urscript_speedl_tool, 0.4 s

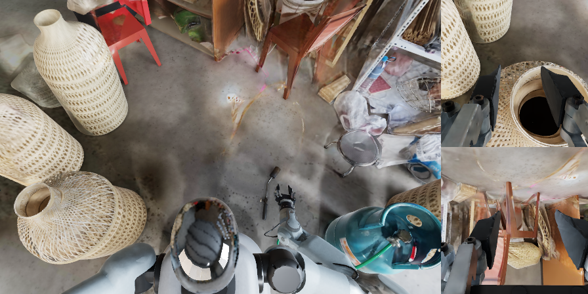R 334 1170 356, 14 53 83, -99 0 17, 50. L -750 781 215, 6 64 77, 100 0 -8, 36. Camera 1554, 1 90 44, 100 -1 0

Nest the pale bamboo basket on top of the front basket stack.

halt
